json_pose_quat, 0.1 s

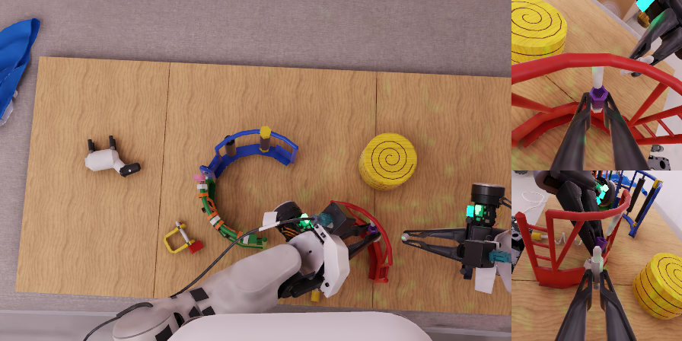R 216 -184 96, 17 96 -23, 97 -13 20, 8. L 226 -129 85, 34 -83 -43, -79 -50 35, 12. Camera 141 26 1058, 18 0 -98, -3 -100 0
{"right": {"position": [0.216, -0.184, 0.096], "rotation": [0.345, -0.548, -0.563, -0.514], "gripper": 0.008}, "left": {"position": [0.226, -0.129, 0.085], "rotation": [0.378, 0.781, -0.325, 0.376], "gripper": 0.012}}

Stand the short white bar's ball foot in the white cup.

{"right": {"position": [0.216, -0.184, 0.097], "gripper": 0.000}, "left": {"position": [0.228, -0.130, 0.087], "rotation": [0.378, 0.781, -0.323, 0.378], "gripper": 0.000}}
